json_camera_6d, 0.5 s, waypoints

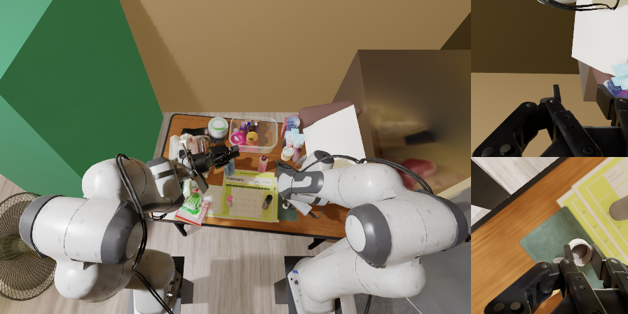R 222 201 1187, -21 59 78, -73 -63 28, 25. L 3 -21 1022, 95 -31 8, 7 44 90, 44. Camera 1207, 1 -47 -88
{"right": {"position": [0.222, 0.201, 1.187], "rotation": [-0.654, 0.506, -0.562, -0.726, -0.629, 0.279], "gripper": 0.025}, "left": {"position": [0.003, -0.021, 1.022], "rotation": [0.312, 0.845, -0.435, 0.067, 0.437, 0.897], "gripper": 0.044}}

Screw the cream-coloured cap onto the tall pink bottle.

{"right": {"position": [0.155, 0.011, 1.124], "rotation": [-0.471, 0.009, -0.882, -0.478, -0.843, 0.246], "gripper": 0.000}, "left": {"position": [0.003, -0.021, 1.022], "rotation": [0.314, 0.844, -0.434, 0.066, 0.437, 0.897], "gripper": 0.045}}
